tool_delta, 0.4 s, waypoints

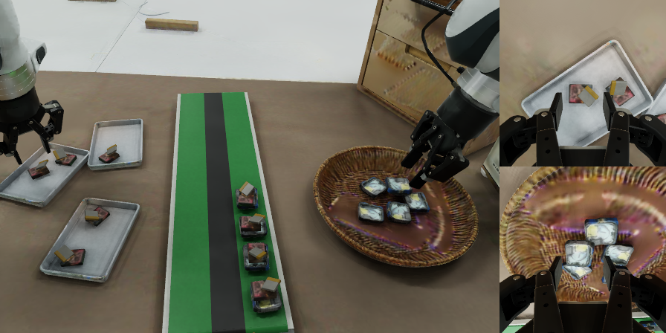R 306 449 511, -32 95 1, -4 0 -100, 51. L -387 462 555, -15 97 18, 76 0 65, 48. Camera 516, 2 66 75, 100 -3 0

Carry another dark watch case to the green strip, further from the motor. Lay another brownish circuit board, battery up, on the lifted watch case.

R518495496501503501499 L500501500500500501501
